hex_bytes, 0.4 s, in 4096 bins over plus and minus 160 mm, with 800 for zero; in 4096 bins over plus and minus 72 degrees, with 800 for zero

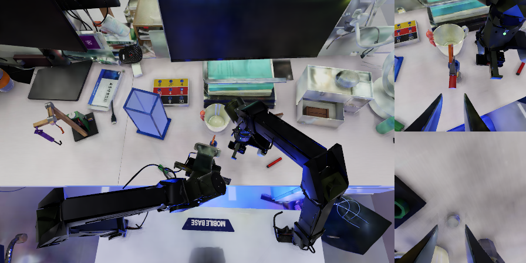R 122 832 297, -2 100 1, -42 1 -91, 37. L 5 732 204, 25 64 72, 95 -1 -33, 29. Camera 866, -4 92 38, 100 4 0

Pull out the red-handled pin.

7A28287D185573166FB5381C7F690C7E28447FDA71
